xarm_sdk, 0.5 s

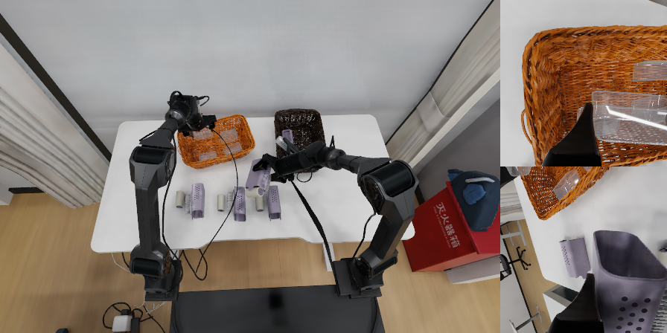R 310 -13 174, 12 69 -71, -19 -69 -70, 66. L 511 217 149, 26 -9 -96, 23 -96 16, 72. Camera -148 47 1014, 50 -2 -87, -1 -100 1
right.set_servo_cartesian([310.1, -12.9, 173.9, -135.3, 2.6, -12.6])
right.set_gripper_position(560)
left.set_servo_cartesian([511.5, 217.0, 149.0, 170.6, -13.4, 15.9])
left.set_gripper_position(610)

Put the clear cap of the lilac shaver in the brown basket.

right.set_servo_cartesian([310.2, -12.9, 174.0, -135.3, 2.6, -12.6])
right.set_gripper_position(210)
left.set_servo_cartesian([525.3, 228.1, 75.5, 174.2, -11.9, 17.1])
left.set_gripper_position(262)
